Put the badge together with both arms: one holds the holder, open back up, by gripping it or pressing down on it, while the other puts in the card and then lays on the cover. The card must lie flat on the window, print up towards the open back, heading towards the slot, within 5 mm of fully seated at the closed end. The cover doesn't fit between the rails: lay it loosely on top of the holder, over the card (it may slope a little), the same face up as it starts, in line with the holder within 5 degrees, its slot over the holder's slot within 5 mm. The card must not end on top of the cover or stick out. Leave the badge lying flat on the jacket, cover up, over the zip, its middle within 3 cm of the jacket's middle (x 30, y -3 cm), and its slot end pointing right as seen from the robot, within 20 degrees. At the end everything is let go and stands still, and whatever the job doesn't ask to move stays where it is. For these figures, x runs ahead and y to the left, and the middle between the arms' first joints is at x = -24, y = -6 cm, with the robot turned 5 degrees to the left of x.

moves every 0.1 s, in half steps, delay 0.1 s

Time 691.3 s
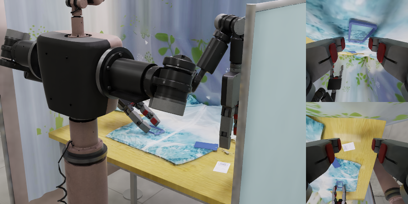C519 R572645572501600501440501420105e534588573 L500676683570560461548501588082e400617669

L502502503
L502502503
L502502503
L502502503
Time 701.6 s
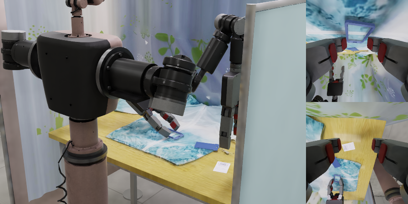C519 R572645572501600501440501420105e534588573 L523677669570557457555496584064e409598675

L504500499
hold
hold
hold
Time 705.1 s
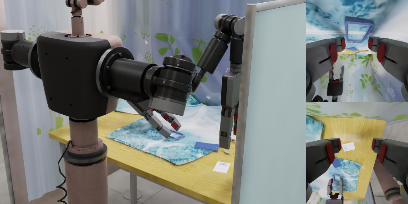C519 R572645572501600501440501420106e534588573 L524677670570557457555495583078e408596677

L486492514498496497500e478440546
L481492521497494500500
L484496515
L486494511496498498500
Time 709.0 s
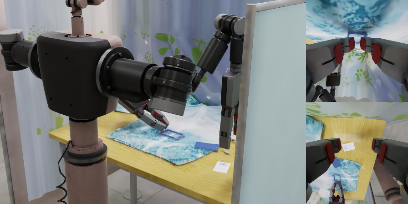C519 R572645572501600501440501420106e534588573 L515675677576551459548500588038e397588689

L500502500500500500467
hold
L500502500500500500506
L500504500
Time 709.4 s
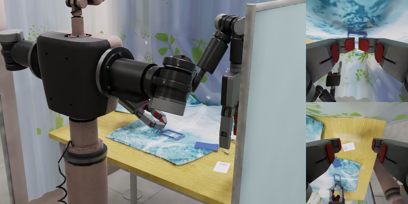C519 R572645572501600501440501420106e534588573 L515675677576551459548500588003e397588689

L500504500
L500504500500500500506
L500504500
L500504500
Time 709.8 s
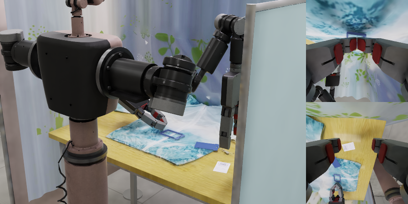C519 R572645572501600501440501420106e534588573 L515676678576550459547500588003e397589689

L500504500500500500506
L500504500
L500502500500500500506
L500502500500500500506
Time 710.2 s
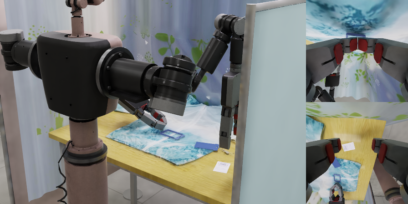C519 R572645572501600501440501420106e534588573 L515676679576550459547500588003e397590689

hold
L500500500500500500506
L500500500500500500506
hold
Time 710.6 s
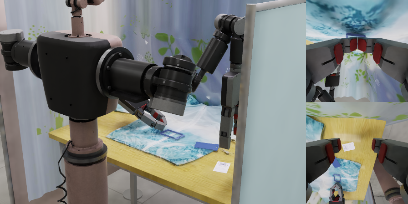C519 R572645572501600501440501420106e534588573 L515677679576550459547500588003e397590689

L498500501500500500505
L499500498500500500505
L498502497500500500506
L498502497500500500506
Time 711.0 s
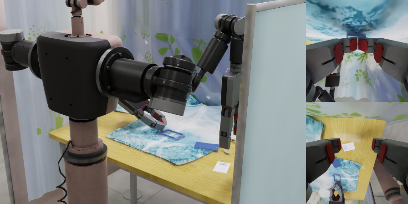C519 R572645572501600501440501420106e534588573 L514677678576551459548500588002e397590689

hold
L498502501500500500505
hold
L500502500500500500506
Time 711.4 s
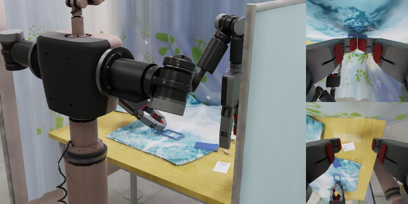C519 R572645572501600501440501420106e534588573 L514677677576551459548500588002e397590689

L499504498500500500506
hold
L500502500500500500506
L500502500500500500506
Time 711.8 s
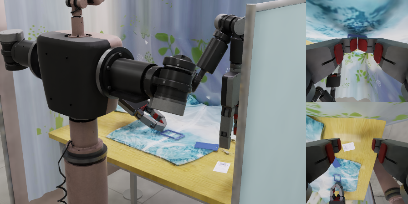C519 R572645572501600501440501420106e534588573 L514678677576551459548500588003e397590689

L500504500
L500504500500500500505
L500504500500500500506
hold
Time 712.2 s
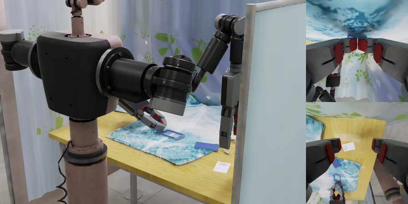C519 R572645572501600501440501420106e534588573 L514678678576550459547500588002e397591689

L500504500500500500505
L498504501500500500505
L500504500500500500506
L500500500500500500506
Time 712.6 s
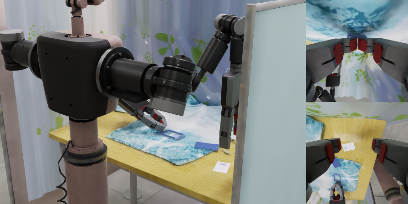C519 R572645572501600501440501420106e534588573 L515678678576550459547500588002e397591689

L500500500500500500505
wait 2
R507502502499494498500e502502499
R523506513499480496500e508508497
R538514526497464492500e512516493
